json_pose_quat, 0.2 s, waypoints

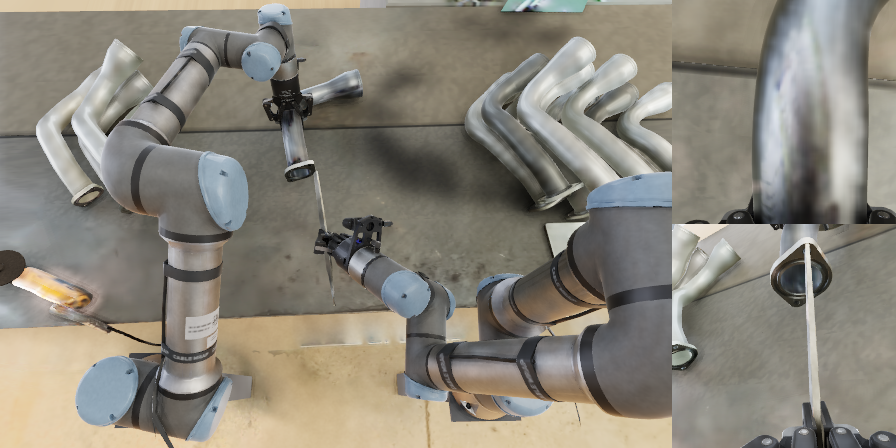R 333 -10 158, 63 49 -60, 22 -86 -46, 6. L 706 84 93, -24 -5 -97, 15 -99 1, 58. Camera 1 -22 970, 40 -2 -91, -2 -100 2
{"right": {"position": [0.333, -0.010, 0.158], "rotation": [0.266, -0.895, -0.019, -0.357], "gripper": 0.006}, "left": {"position": [0.706, 0.084, 0.093], "rotation": [0.016, 0.990, 0.073, -0.122], "gripper": 0.058}}

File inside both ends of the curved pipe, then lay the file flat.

{"right": {"position": [0.334, -0.004, 0.147], "rotation": [0.266, -0.896, -0.019, -0.355], "gripper": 0.000}, "left": {"position": [0.707, 0.084, 0.095], "rotation": [0.018, 0.990, 0.073, -0.121], "gripper": 0.018}}
